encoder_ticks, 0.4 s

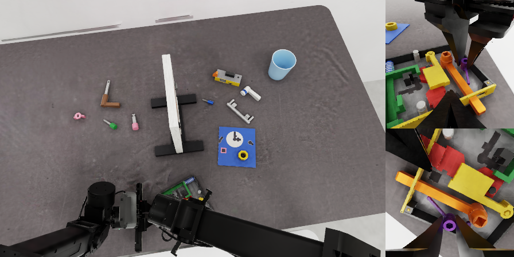R joints 64 109 72 -53 1 15, 150 -1 24, -1 0 -100, 75 -66 0, 13. L joints -22 100 19 29 65 50, 178 69 25, -8 -94 -33, -100 8 0, 0. Camera 149 -6 747, 35 -4 -94, -14 -99 -1
2776,3283,2866,1444,2055,2218,13,1802,3187,2262,2374,2787,2618,0

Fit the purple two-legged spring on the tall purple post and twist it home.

2775,3282,2865,1446,2050,2327,0,1803,3192,2259,2361,2749,2618,0
